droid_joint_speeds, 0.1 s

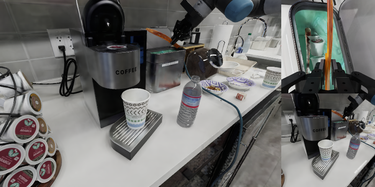R joints -191 -57 64 -128 -64 -87, 852 73 265, 53 34 -78, 85 -22 48, 9. Camera 333 630 357, 72 -50 -48, -56 -83 1

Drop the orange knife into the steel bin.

[-0.19, 0.22, -0.12, 0.16, 0.73, 0.08, 1.00]
